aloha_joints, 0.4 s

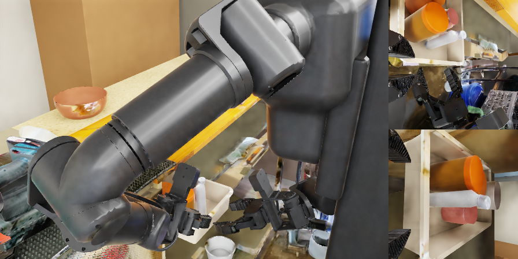R joints 25 -20 49 -74 -13 -31 -44, 209 -111 43, 88 0 -47, 0 -100 0, 98. L joints -48 58 -110 -110 25 -5 -6, 204 26 139, 5 -81 -58, -100 -3 -6, 25. Camera -201 722 804, 47 -76 -45, -85 -52 0
[-0.839, 1.016, -1.918, -1.912, 0.438, -0.083, -0.102, 0.24, 0.428, -0.342, 0.851, -1.300, -0.232, -0.543, -0.760, 0.93]

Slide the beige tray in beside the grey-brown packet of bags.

[-0.842, 1.033, -1.921, -1.924, 0.432, -0.085, -0.106, 0.24, 0.398, -0.354, 0.888, -1.298, -0.258, -0.539, -0.780, 0.93]
